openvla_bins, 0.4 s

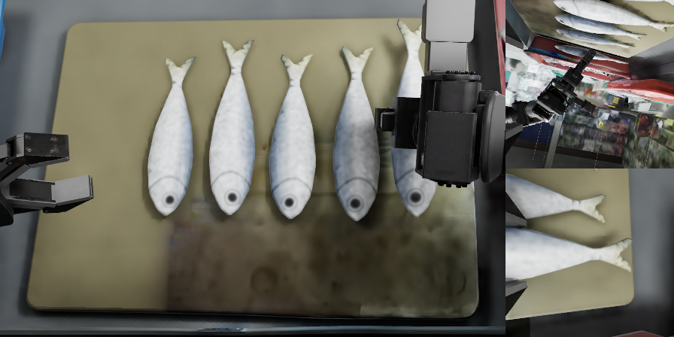R 195 -59 806, 6 -11 99, 100 4 -6, 55. L -180 1 678, 98 -20 3, -7 -51 -86, 72. Camera 1624, -10 -30 -95

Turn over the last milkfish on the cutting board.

135 130 141 129 138 122 117 118 129 127 128 128 128 174
